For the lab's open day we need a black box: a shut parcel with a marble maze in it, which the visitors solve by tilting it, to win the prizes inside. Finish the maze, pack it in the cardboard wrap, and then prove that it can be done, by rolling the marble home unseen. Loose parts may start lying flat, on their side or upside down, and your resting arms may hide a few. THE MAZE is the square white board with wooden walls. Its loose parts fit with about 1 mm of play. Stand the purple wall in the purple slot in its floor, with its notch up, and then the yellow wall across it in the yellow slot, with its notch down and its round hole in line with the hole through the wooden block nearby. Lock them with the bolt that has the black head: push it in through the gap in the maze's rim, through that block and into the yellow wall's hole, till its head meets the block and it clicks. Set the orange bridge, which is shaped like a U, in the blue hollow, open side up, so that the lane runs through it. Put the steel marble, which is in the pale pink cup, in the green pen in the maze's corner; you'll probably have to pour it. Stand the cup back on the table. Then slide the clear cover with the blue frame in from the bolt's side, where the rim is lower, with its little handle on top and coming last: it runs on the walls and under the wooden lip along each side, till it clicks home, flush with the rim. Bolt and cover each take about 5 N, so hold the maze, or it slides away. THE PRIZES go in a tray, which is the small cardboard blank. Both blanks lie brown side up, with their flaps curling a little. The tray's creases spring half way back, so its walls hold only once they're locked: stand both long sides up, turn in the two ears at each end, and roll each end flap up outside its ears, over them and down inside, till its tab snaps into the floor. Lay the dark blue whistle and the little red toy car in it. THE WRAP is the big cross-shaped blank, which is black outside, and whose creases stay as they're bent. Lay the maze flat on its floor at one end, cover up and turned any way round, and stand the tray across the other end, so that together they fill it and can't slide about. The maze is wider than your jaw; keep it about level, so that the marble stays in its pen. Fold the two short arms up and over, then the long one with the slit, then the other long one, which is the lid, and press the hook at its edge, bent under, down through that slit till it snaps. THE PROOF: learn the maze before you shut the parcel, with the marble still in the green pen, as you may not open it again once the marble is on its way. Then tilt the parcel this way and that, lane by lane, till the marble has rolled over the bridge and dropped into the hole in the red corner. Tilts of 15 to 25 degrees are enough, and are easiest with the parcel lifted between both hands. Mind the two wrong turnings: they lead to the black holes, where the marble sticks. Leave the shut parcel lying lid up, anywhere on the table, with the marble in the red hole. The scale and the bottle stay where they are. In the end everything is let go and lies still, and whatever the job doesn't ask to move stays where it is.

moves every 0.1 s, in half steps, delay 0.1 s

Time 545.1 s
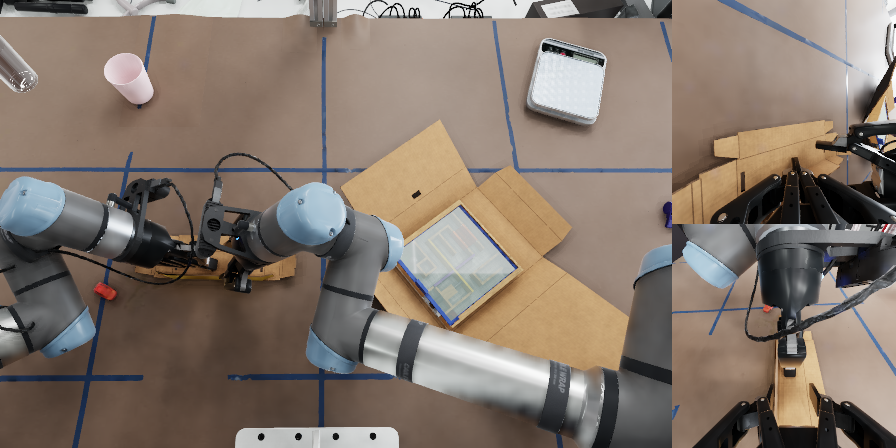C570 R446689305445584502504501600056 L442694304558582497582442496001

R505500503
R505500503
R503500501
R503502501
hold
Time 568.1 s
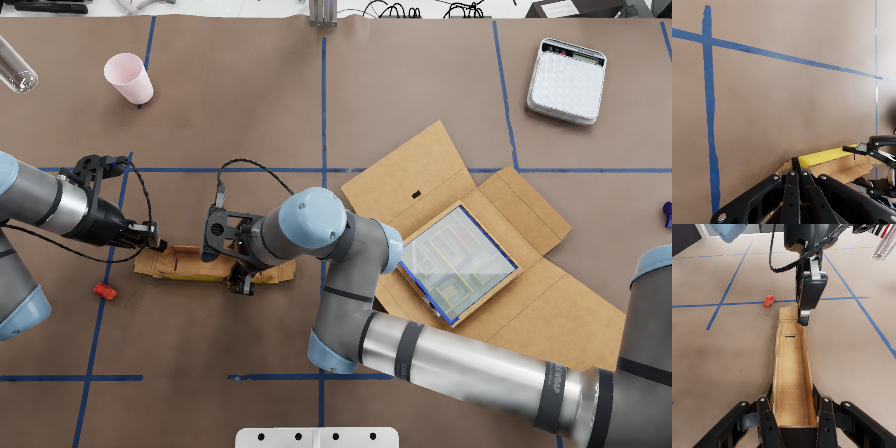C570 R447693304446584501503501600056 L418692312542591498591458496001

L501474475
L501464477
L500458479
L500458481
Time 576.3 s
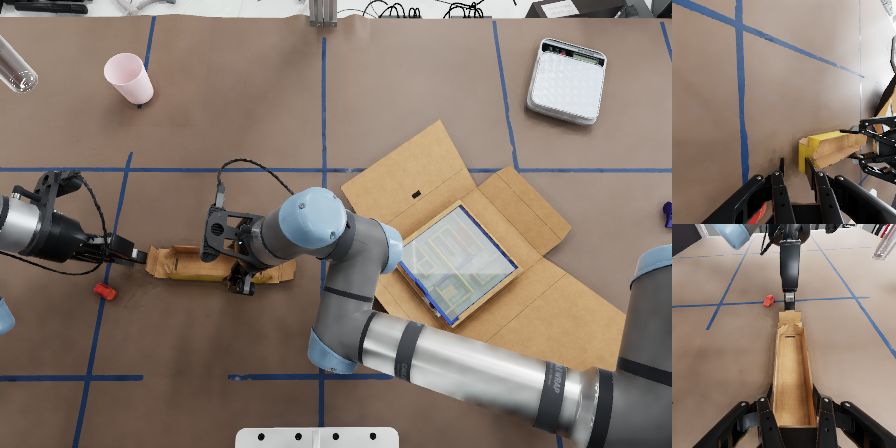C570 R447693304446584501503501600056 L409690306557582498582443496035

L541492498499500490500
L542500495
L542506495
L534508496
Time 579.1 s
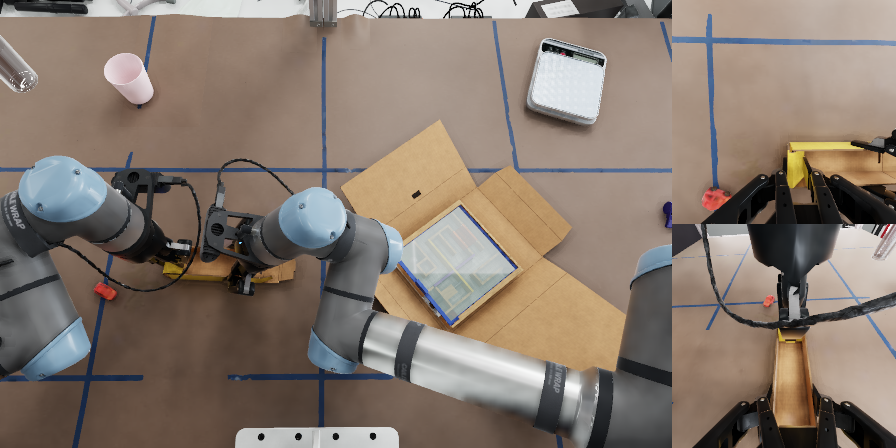C570 R447693304446584501503501600056 L424692305509600500600491496027

L501506497500500513474
L497504497499502511474
L495504497500502508474
L495502497500502506490
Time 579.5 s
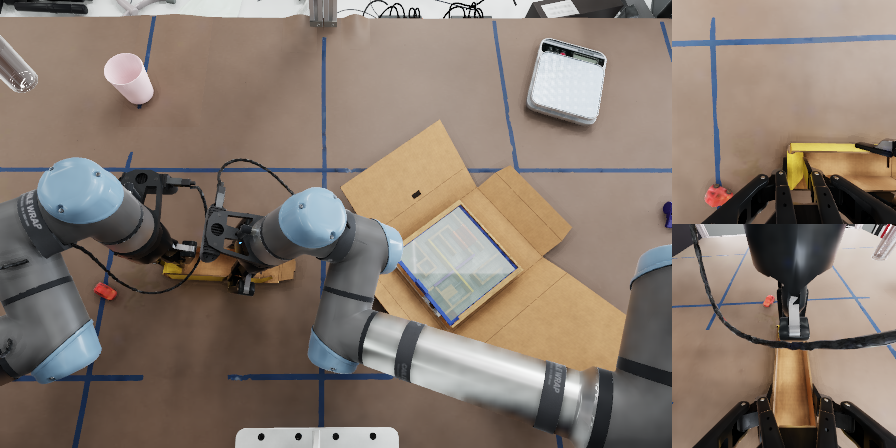C570 R447693304446584501503501600056 L424693305502600500600498496020

L497502497500500506486
L497502497500500506491
L495502497500500508491
L495502497500500506491
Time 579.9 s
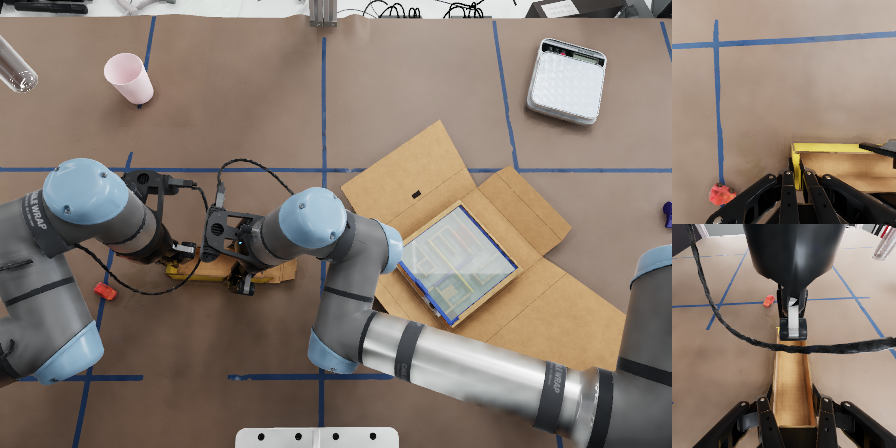C570 R447693304446584501503501600056 L423693305499600500600501496010

hold
hold
hold
hold
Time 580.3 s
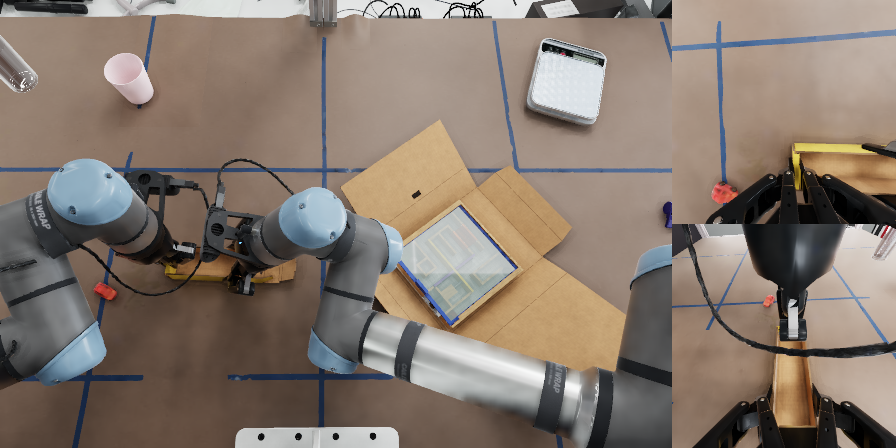C570 R447693304446584501503501600056 L422693305497600500600503496010

hold
hold
R500500500500500500510
R500500500500500500510
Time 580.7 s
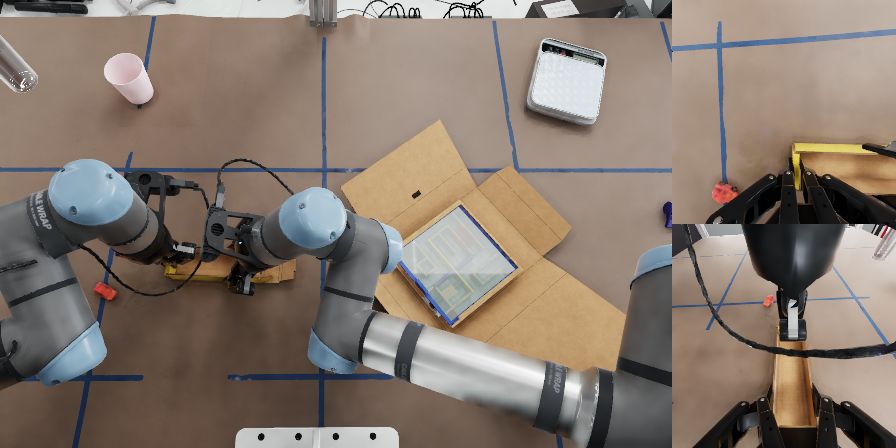C570 R447693304446584501503501600056 L422693305496600500600504496010

R500500500500500500510
R500500500500500500510
hold
hold
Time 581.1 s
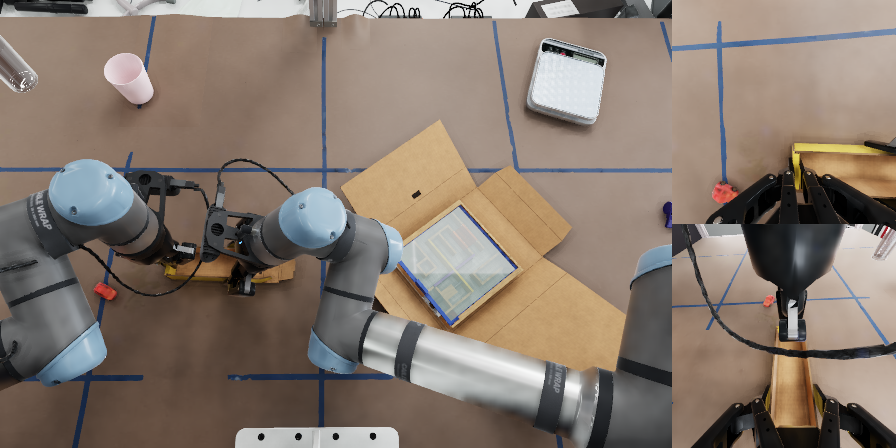C570 R447693304446584501503501600066 L422693305496600500600504496010

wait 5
R512498498501500497500
R523494499501500496500
R535490498500500494500
R539488498501500491500
R544490499501500491500
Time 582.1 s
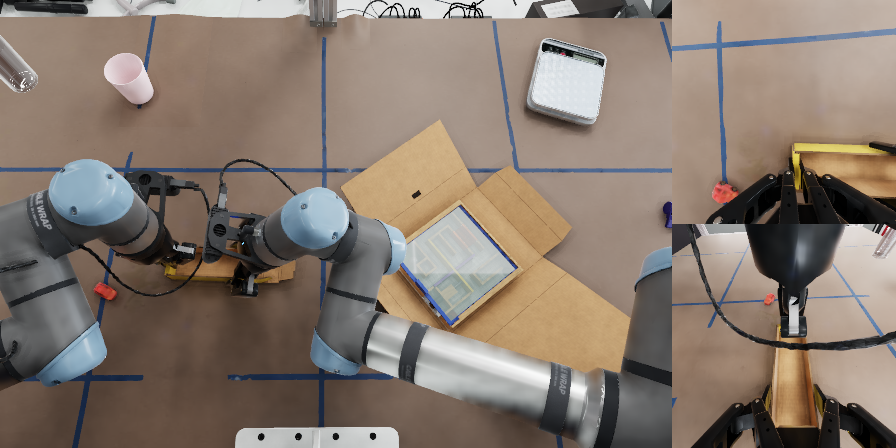C570 R449693304447585501503501600066 L422693305496600500600504496010

R544492499500500492500
R542494500500500492500
R540496500500500492500
R535498499500500492500
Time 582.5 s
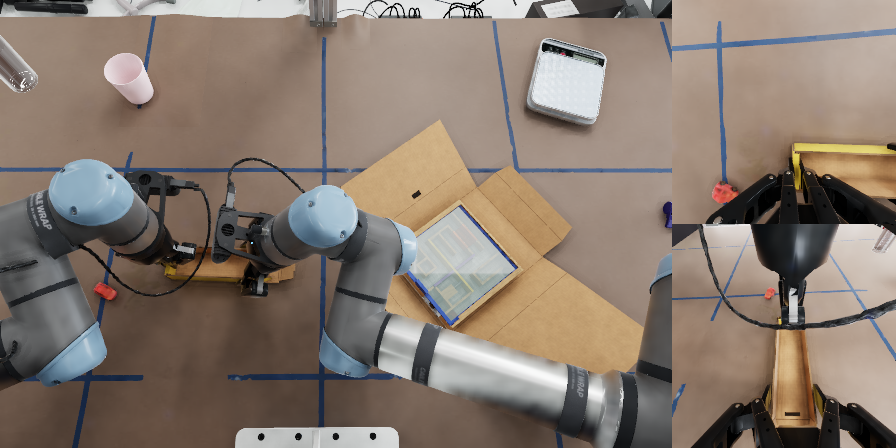C570 R454691304450587501503500600066 L422693305496600500600504496010

R534498500500500494500
R527498500
R525498501501500496500
R523498501
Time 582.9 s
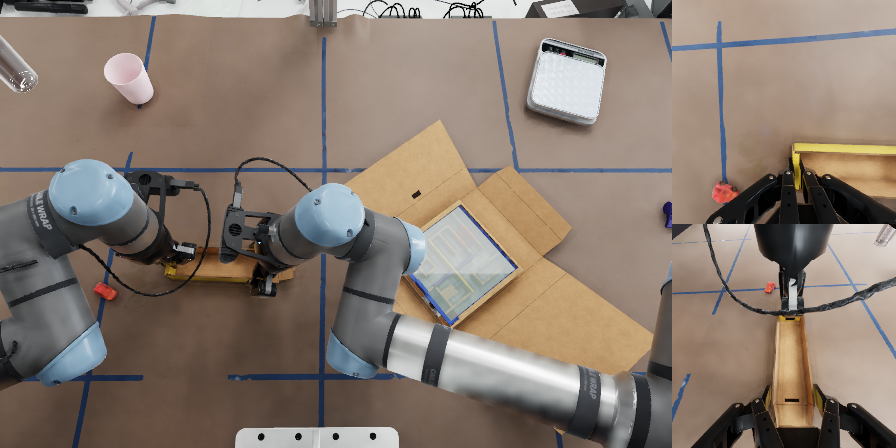C570 R458691304453588501503500600066 L422693305496600500600504496010

R521498502501500496500
R521498502
R519498500499500496500
R517498501
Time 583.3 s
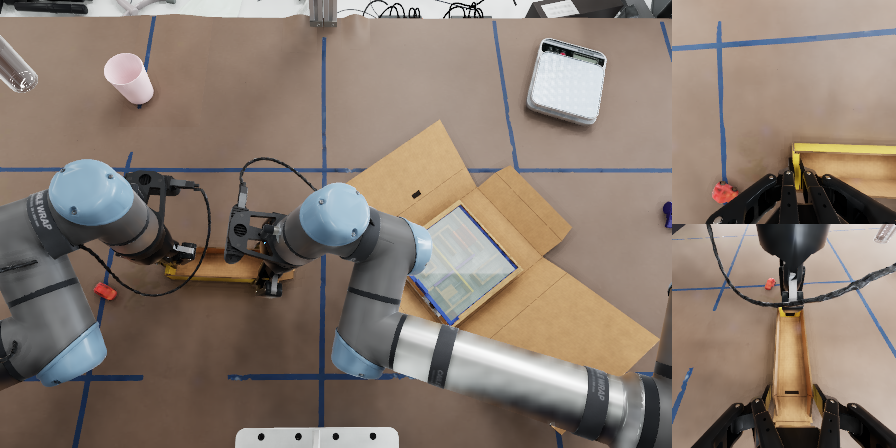C570 R461691304454589501503500600066 L422693305496600500600504496010

R515500502499500496500
R515500500
R513500500
R513498500
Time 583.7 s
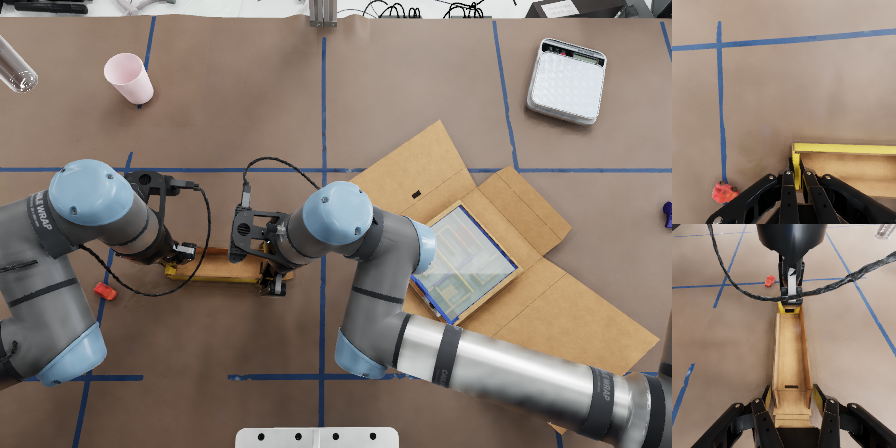C570 R463691304456590501503501600066 L422693305496600500600504496010

R511498501
R511498501501500497500
R511498501
R509498501
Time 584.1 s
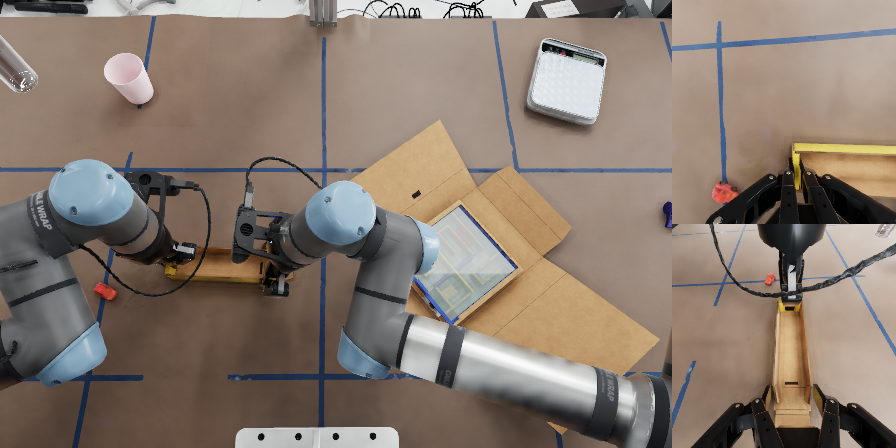C570 R464691304456590501503501600066 L422693305496600500600504496010

R509500501
R508500500
R508500500499500498500
R508500500
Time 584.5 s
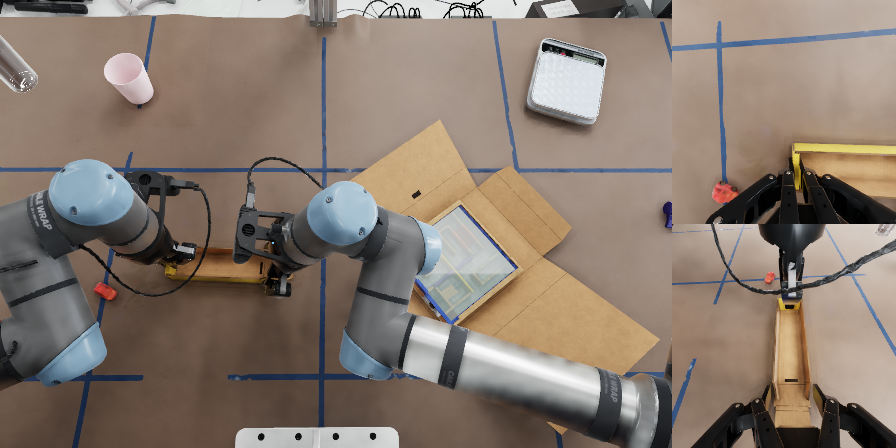C570 R465691304457590501503500600066 L422693305496600500600504496010

R509498501
R509498501
R507498502
R504498501
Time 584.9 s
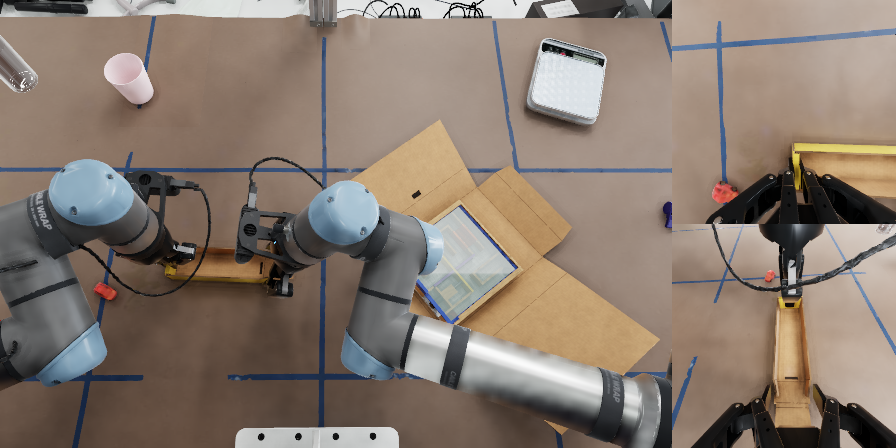C570 R466691304458591501503500600066 L422693305496600500600504496010

hold
hold
hold
R500500500499500498460
R500500500499500498460
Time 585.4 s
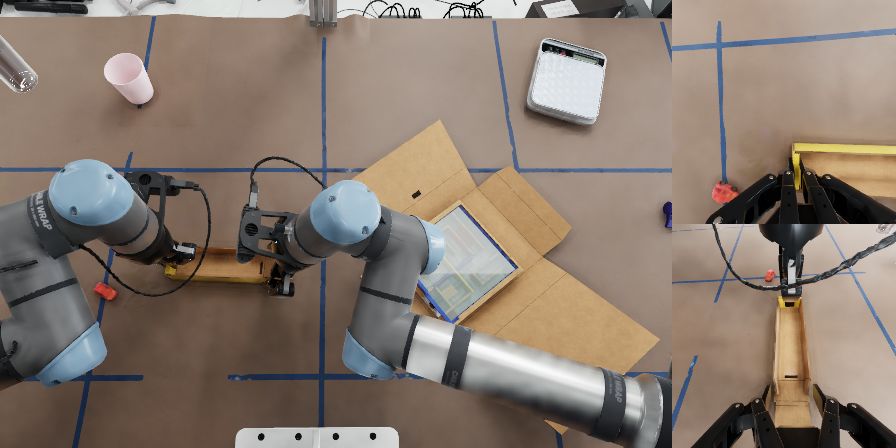C570 R466691304458591501503501600066 L422693305496600500600504496010

R500500500500500500460
hold
R497498499500500500460
R497498499500500500475
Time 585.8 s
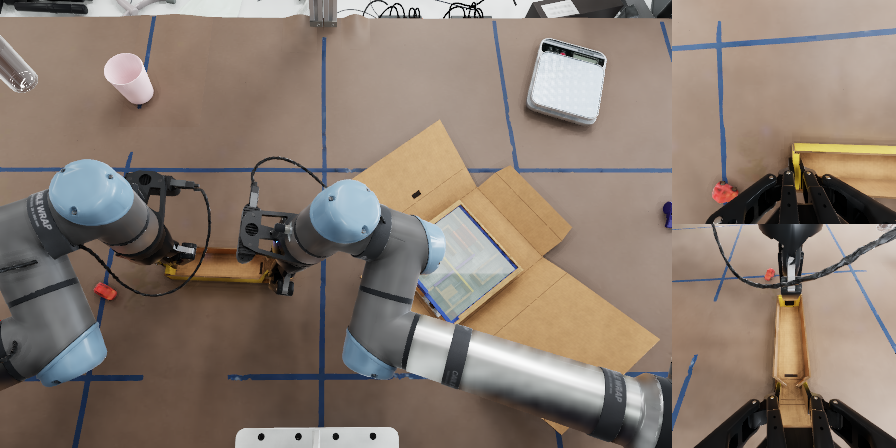C570 R467691304458591501503501600031 L422693305496600500600504496010

R497498499500502500485
R497500499500502500485
R487500500
R477500499
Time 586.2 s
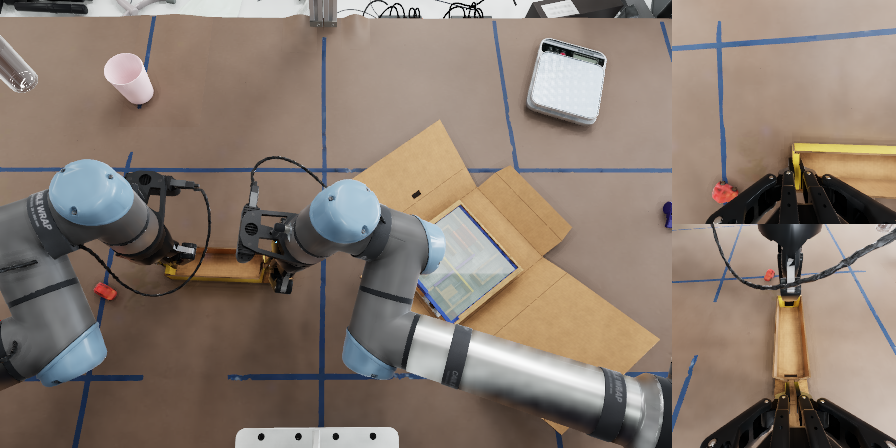C570 R467691304458591501504501600010 L422693305496600500600504496010

R497476497500500500524
R520454496500500500524
R545440497496512499524
R566434496489526497523
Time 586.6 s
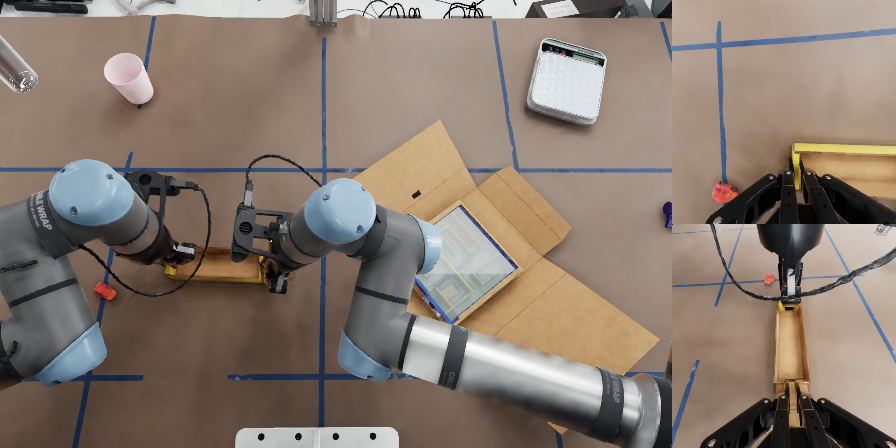C570 R465689303458591501504501600011 L422693305496600500600504496010

R567454500477552494509
R562472498469572493500
R554490500462588493500
R548502500458596492500
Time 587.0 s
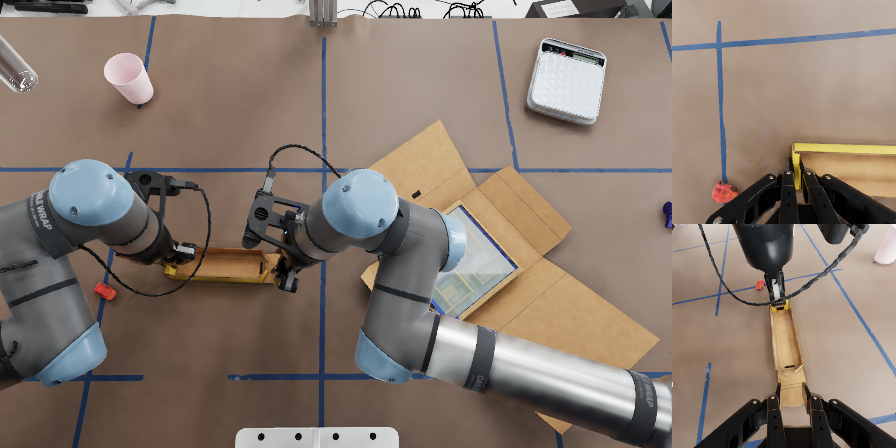C570 R471682303459591502518506598034 L422693305496600500600504496010

R546508500458602492500
R544510501458604492500
R544510499458606492500
R544512499460606492500
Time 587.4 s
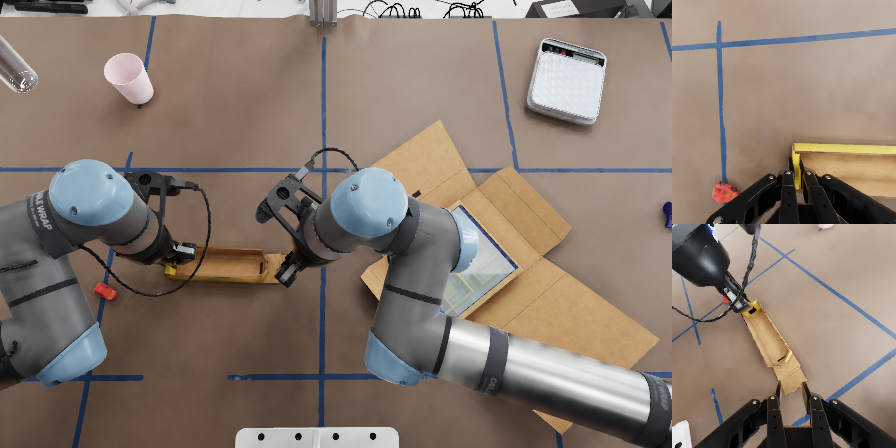C570 R477682303463593502560523577035 L422693305496600500600504496010

R544512499462608491500
R542512502462608491500
R542512502462608491500
R542512500462608491500
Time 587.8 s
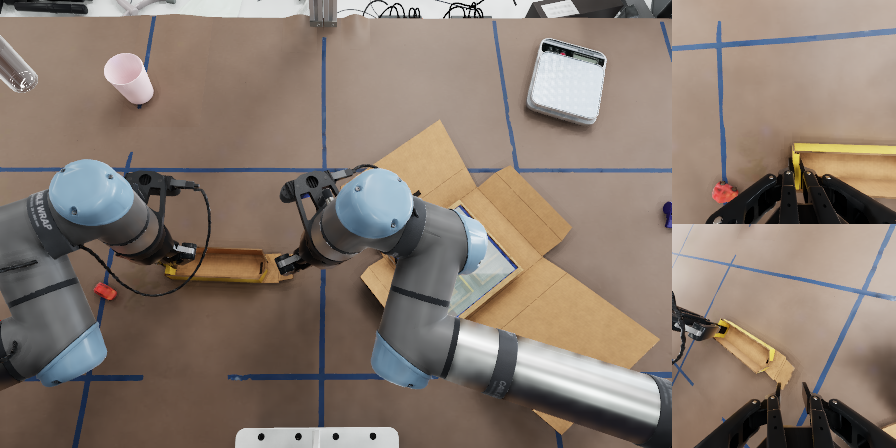C570 R482683303467594502587530539035 L422693305496600500600504496010

R534510502471582494500
R525508501480556496500
R517506501489532497500
R511504501495516497500
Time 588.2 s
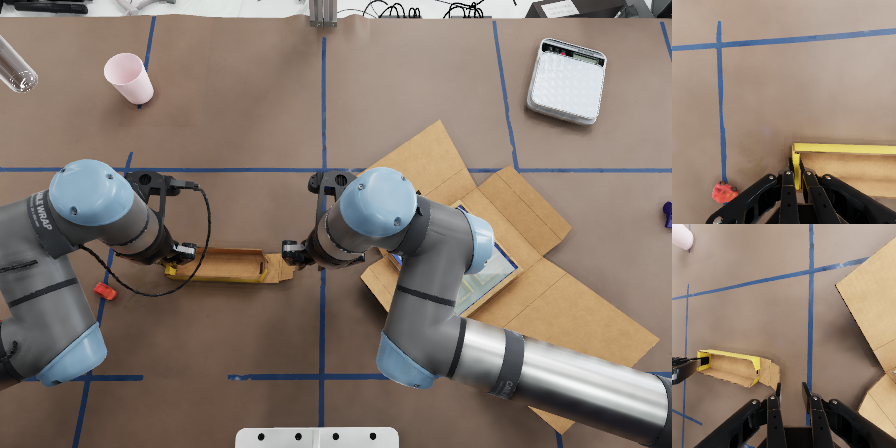C570 R485684303470595501595530501035 L422693305496600500600504496010

R508504500497508499500
R506502500
R506502500
R504502501
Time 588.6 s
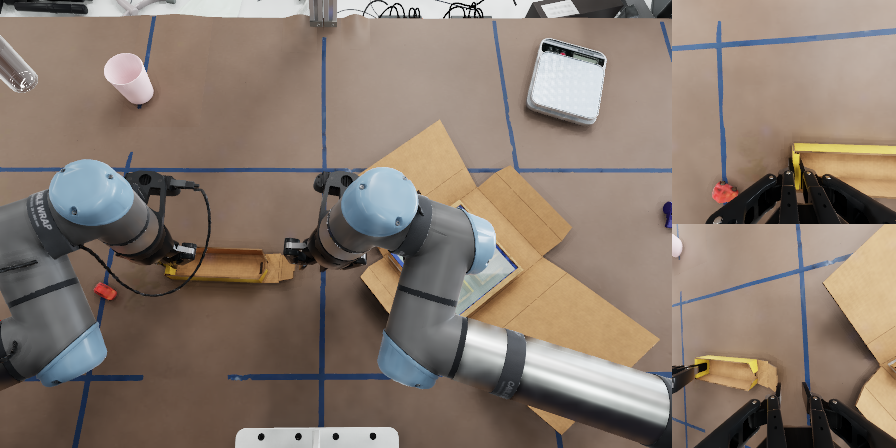C570 R486684303470595501595530496035 L422693305496600500600504496010

hold
hold
hold
hold
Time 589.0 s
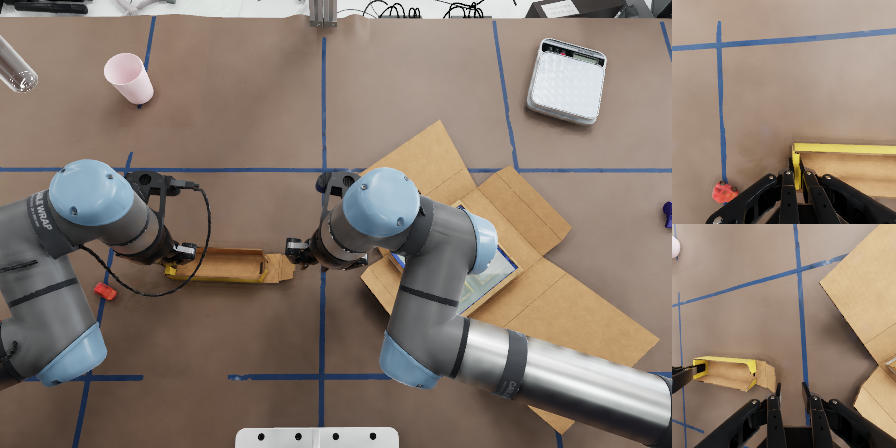C570 R487684303470596501595530495035 L422693305496600500600504496010

hold
R496512499
R494524500
R492534500
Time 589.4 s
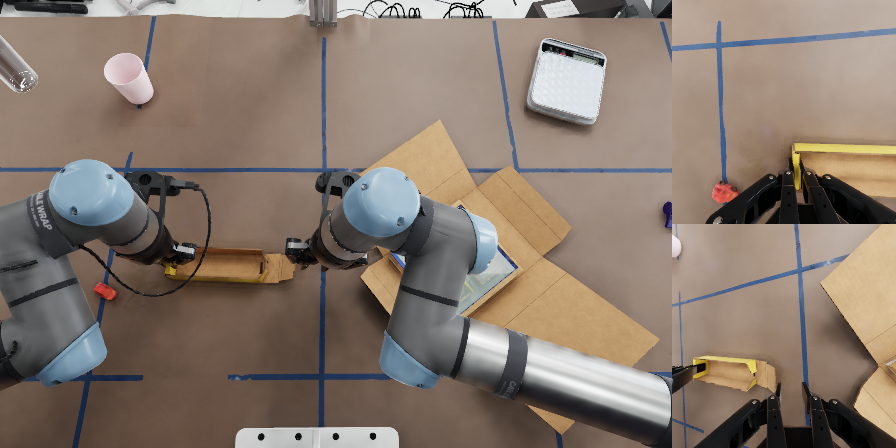C570 R487684303470596501595530496035 L422693305496600500600504496010

R487542498
R484544497
R474536498500502513500
R464524499501502525500
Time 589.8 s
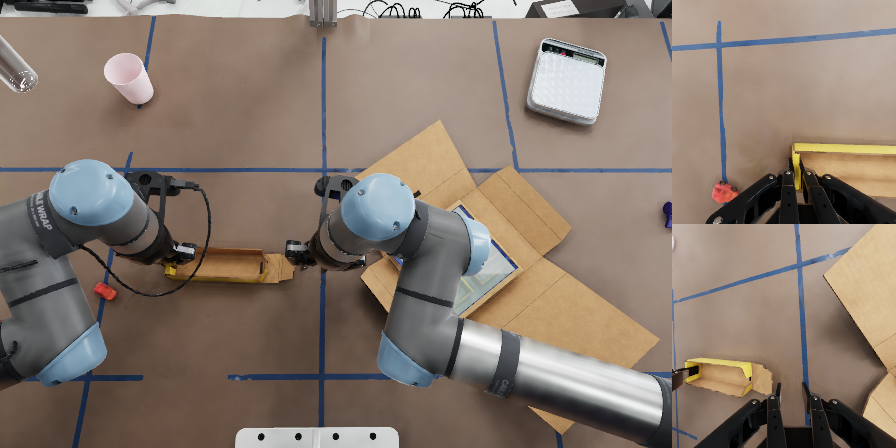C570 R486689303470595501595530496035 L422693305496600500600504496010

R468514497501502525500
R463502497502500533500
R463494497501500537500
R463488497500500540500
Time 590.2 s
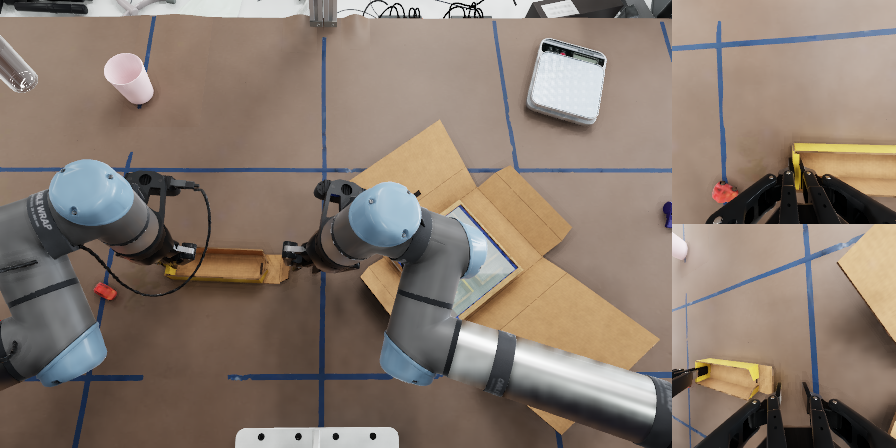C570 R482691304460592502592540496035 L422693305496600500600504496010

R459484496500500540500
R458482498501500537500
R458480498501500535500
R456484501499500525500
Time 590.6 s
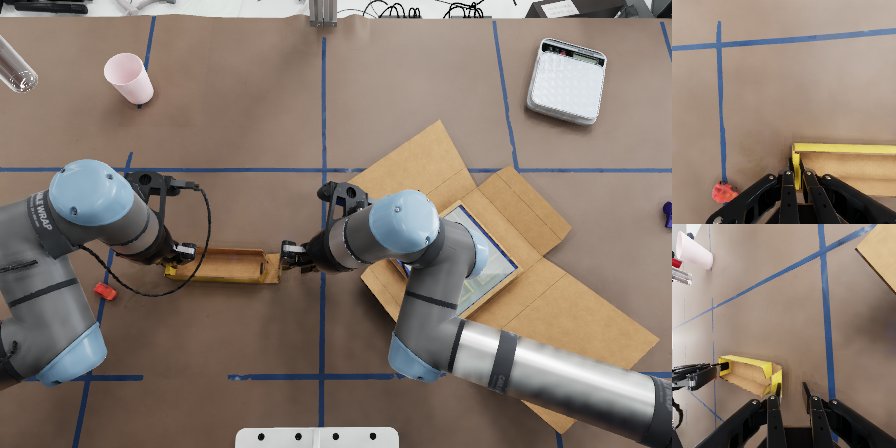C570 R477689303446584503584554496035 L422693305496600500600504496010

R454486500499500517500
R456490499499500511500
R456498499
R455504497
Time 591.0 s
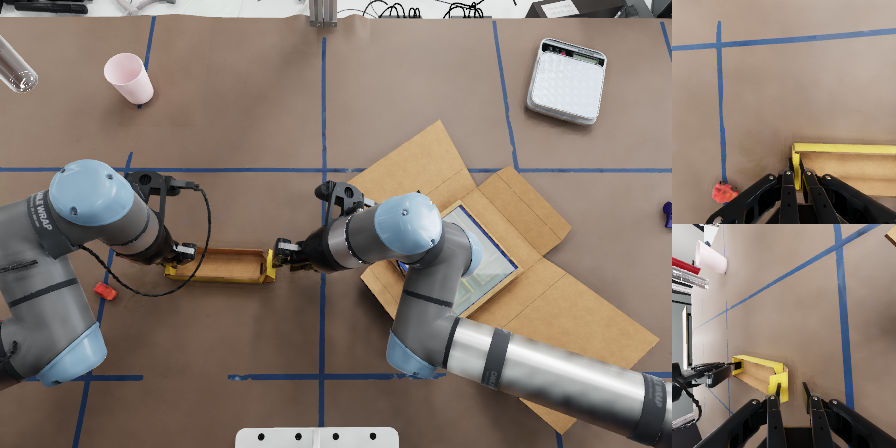C570 R473688304439579503579561496035 L422693305496600500600504496010

R463506497
R466502498500500500492
R468500497500500500492
R468498497500500500492
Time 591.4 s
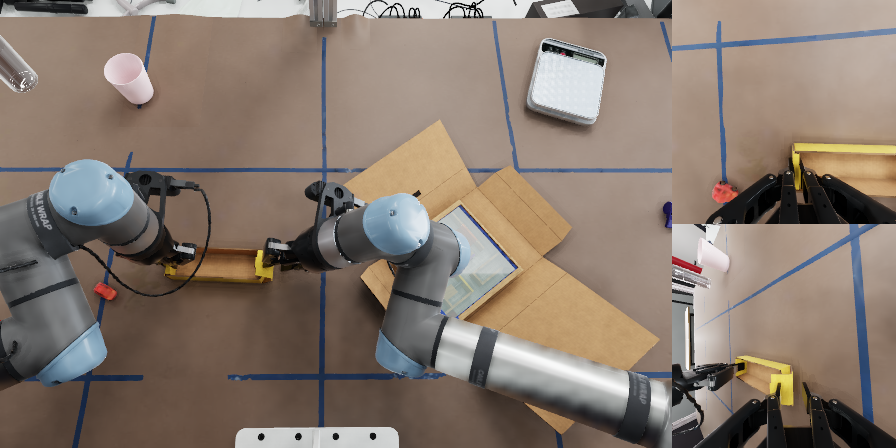C570 R468688304438579503578562496035 L422693305496600500600504496010

R468498497
R468498497
R468498497
R472498496
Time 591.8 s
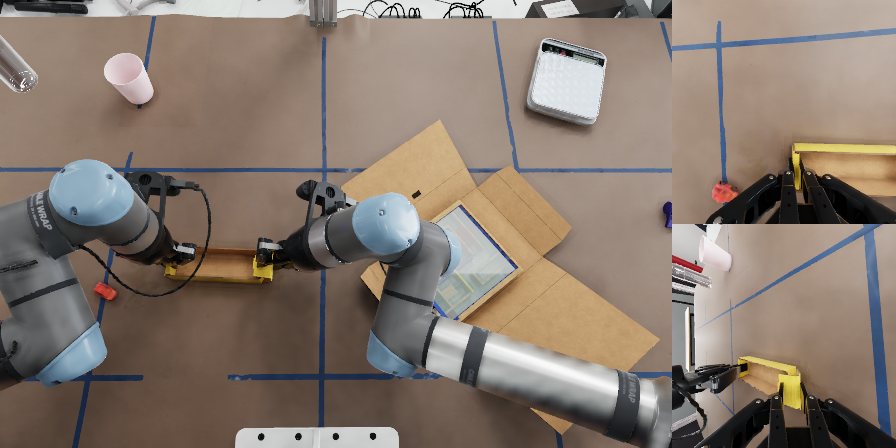C570 R465688304438579503578562496027 L422693305496600500600504496010

R478500496498500486500
R482502497497500470500
R486504496497500457500
R488502495496500447500
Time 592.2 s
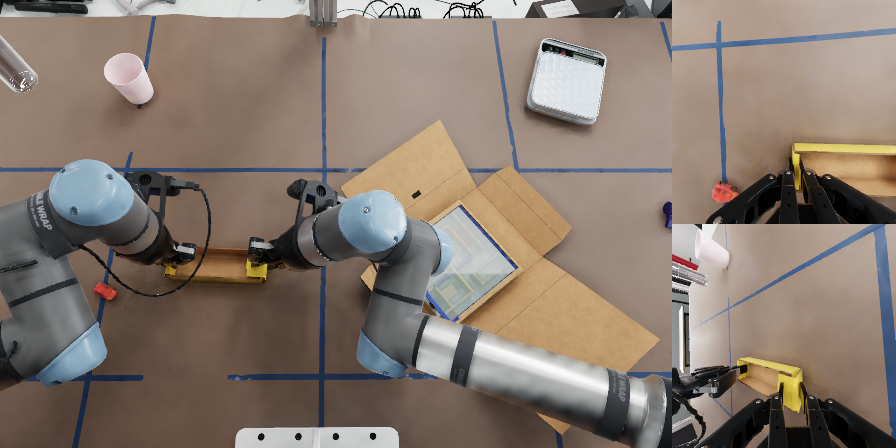C570 R462688305442582503582558496027 L422693305496600500600504496010

R490502495497500442500
R492500494496500440500
R494504494498500446500
R494506494498500453500
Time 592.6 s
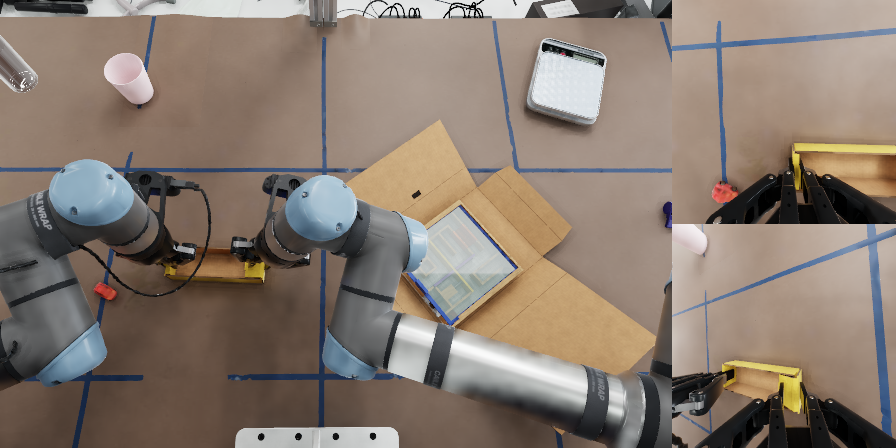C570 R461689305463593502593537495027 L422693305496600500600504496010

R496508495498500459500
R496510495498500465500
R496510495497500470500
R496508495498500473500
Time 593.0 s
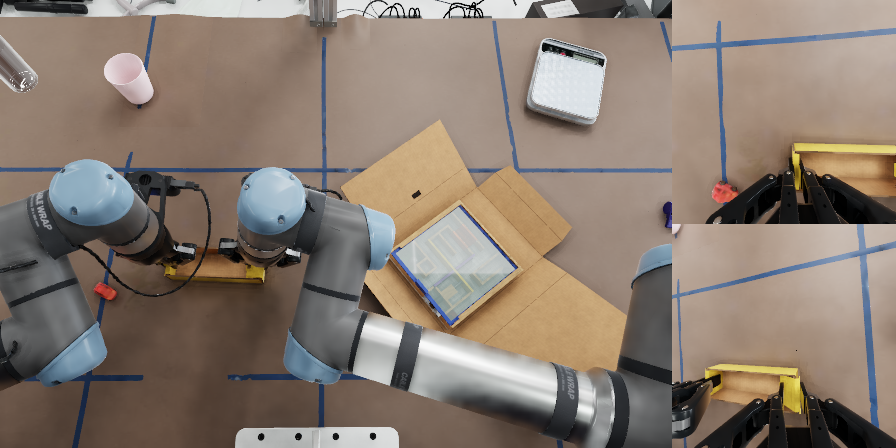C570 R461690305479598501598521495027 L422693305496600500600504496010

R496508495497500478500
R496508495498500480500
R496508495498500482500
R494508495498500482500
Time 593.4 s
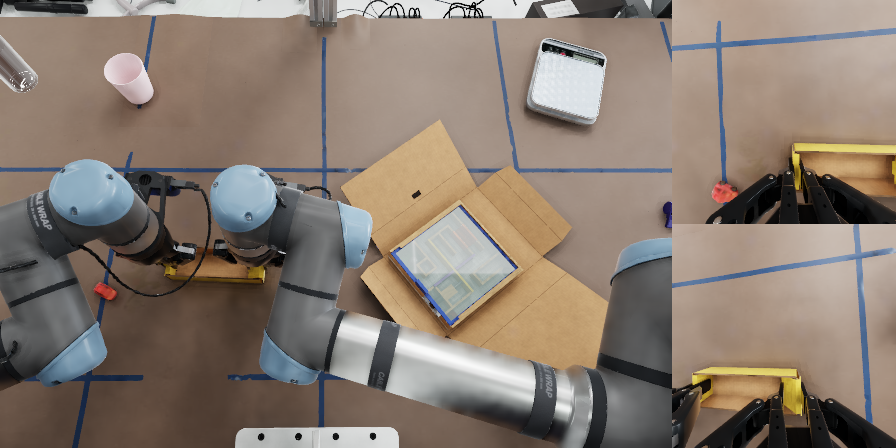C570 R461691305490600500599510495027 L422693305496600500600504496010

R494506495499500484500
R496504495500500487474 L500500500500500500514
R501502496499500490474 L500500500500500500511
R503502495499500490474 L500500500500500500511
